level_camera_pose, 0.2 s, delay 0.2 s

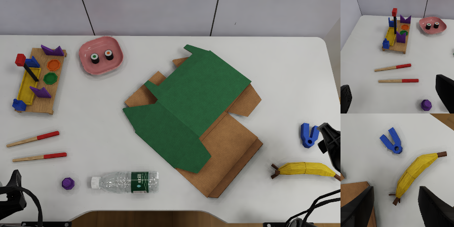R 373 666 188, 12 92 38, 59 25 -77, 54. L -351 608 109, -18 54 82, 98 -1 22, 106. Camera 856, 1 92 39, 100 -1 0
R593667297512592538559525423054 L412652277482554582598499522106

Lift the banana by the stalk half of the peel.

R599677300503598522533519408053
